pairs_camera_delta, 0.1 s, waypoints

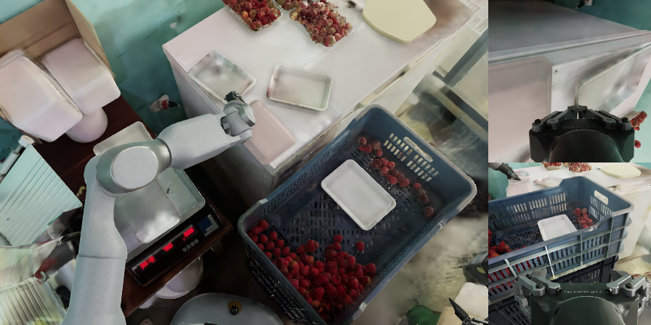R 555 320 896, -26 -48 84, 95 -28 13, 102. L -18 -227 1231, 3 -44 90, -60 -72 -33, 4. Camera 1283, 0 -36 -93

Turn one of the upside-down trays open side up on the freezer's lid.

L: position x=+0 y=-1 z=+1 rotation rx=+0.3 ry=-0.1 rz=+0.0 grip=-2
